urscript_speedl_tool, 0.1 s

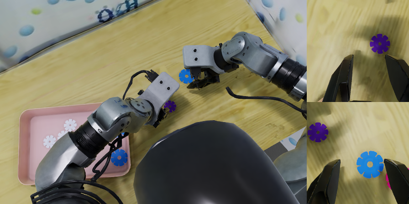R 92 674 264, -57 82 -4, -5 2 100, 51. L 14 678 187, 33 87 36, 73 1 -68, 41. Camera 713, 0 96 28, 100 0 0

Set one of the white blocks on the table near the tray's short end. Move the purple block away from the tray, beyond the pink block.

speedl(in_tool([0.005, -0.019, 0.007, -0.02, 0.01, 0.05]), a=5) # right
rq_move(97) # right
speedl(in_tool([-0.032, -0.029, -0.042, 0.03, 0.02, -0.04]), a=5) # left
rq_move(126) # left
